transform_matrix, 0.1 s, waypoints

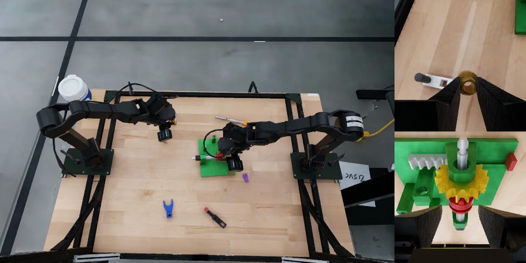R 24 -86 80, -7 51 -86, -100 -10 2, 50. L 170 139 88, 25 -53 -81, -96 -23 -14, 16. Camera -290 17 1021, 41 1 -91, 1 -100 0
right matrix: 0.074 -0.995 -0.066 0.024 -0.855 -0.098 0.510 -0.086 -0.514 0.018 -0.858 0.080; gripper: 0.050
left matrix: 0.112 -0.962 0.248 0.170 -0.815 -0.232 -0.531 0.139 0.569 -0.143 -0.810 0.088; gripper: 0.016

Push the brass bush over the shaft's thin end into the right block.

right matrix: 0.070 -0.994 -0.089 0.023 -0.850 -0.106 0.515 -0.083 -0.521 0.039 -0.852 0.086
left matrix: -0.033 -0.971 0.236 0.141 -0.778 -0.123 -0.616 0.116 0.627 -0.203 -0.752 0.102; gripper: 0.001
